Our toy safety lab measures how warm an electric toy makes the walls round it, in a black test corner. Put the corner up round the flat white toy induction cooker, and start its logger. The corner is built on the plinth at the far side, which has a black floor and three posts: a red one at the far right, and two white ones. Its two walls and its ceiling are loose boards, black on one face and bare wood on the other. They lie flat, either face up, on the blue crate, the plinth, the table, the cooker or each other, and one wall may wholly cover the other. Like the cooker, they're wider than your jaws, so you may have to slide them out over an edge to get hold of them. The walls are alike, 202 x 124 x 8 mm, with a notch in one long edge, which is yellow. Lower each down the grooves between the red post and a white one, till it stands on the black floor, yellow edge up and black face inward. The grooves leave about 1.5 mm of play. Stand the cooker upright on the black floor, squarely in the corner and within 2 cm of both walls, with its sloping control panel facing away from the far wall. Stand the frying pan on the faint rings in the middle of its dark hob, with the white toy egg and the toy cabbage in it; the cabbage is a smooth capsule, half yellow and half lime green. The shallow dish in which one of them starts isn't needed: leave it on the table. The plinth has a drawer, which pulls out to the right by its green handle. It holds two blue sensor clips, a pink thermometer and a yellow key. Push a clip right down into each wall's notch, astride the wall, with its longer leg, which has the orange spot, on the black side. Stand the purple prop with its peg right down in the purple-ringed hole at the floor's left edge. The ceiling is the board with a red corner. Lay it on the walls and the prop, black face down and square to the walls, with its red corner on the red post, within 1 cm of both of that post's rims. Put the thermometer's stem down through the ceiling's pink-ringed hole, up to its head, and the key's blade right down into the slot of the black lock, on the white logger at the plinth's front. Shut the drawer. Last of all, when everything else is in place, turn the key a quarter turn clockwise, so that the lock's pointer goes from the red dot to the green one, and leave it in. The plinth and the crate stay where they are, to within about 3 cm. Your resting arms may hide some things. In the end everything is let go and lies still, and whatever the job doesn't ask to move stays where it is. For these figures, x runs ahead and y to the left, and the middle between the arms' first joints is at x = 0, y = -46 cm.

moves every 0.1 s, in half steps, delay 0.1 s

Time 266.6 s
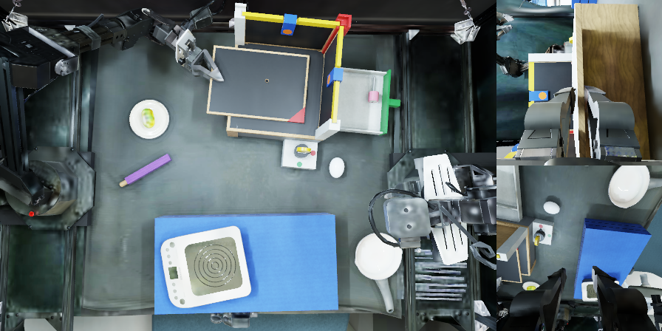C586 R565643242469595494514499401032 L493691314581508442494600505007

L500484500499500496494
L500464500494500493494
L500446500493500489494
L498436500491500488494
L498454500492500492495
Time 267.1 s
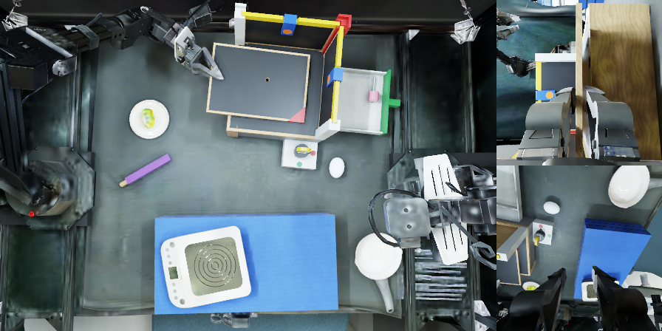C586 R565643242469595494514499401032 L493687314582505442497600503006

L498468500494500493495
L499482502
L500484502
L500484502
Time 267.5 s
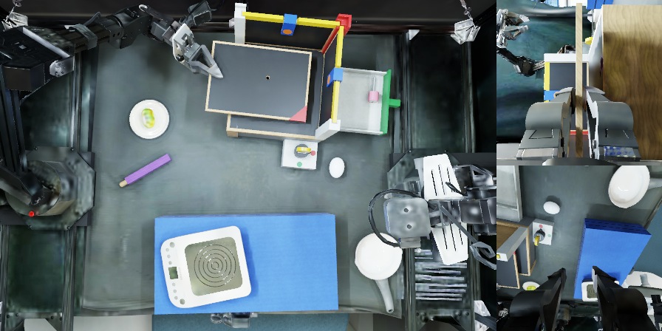C586 R565643242469595494514499401032 L493684314581502442499600501006

L500484502
L499486502
L499492502
L499494502
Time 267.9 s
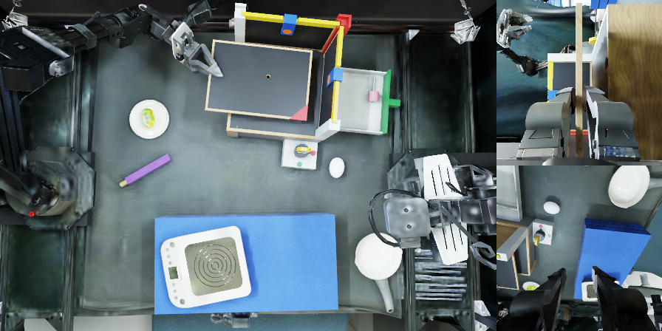C586 R565643242469595494514499401032 L493683314581500442500600501006

hold
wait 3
L495458481488502503495
L490418457479508505495
L485402436469510507495
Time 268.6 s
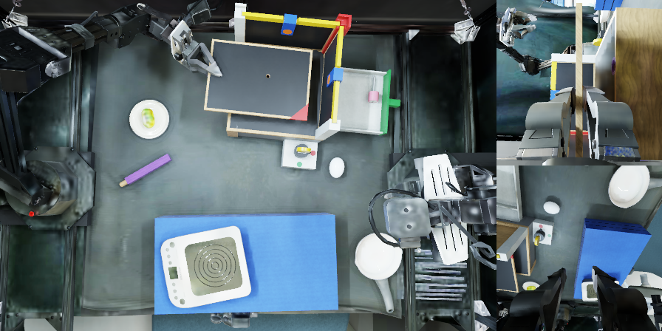C586 R565643242469595494514499401032 L492678312581499442499600496006

L483408422463514509495
L486424415460516514495
L486432417460516514495
L489440420459514516495
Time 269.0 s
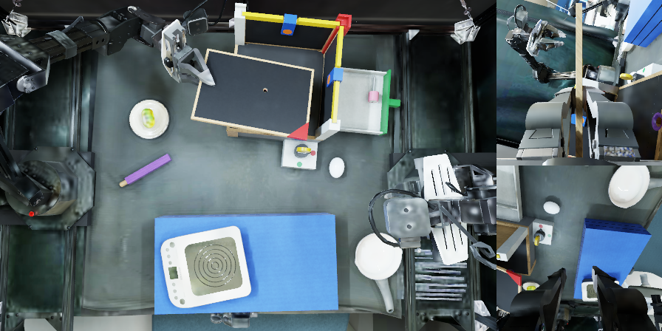C586 R565643242469595494514499401032 L489662300577490437492596474006

L490446422459514516495
L492450424459516518495
L493454428461516518495
L495460429461516519495
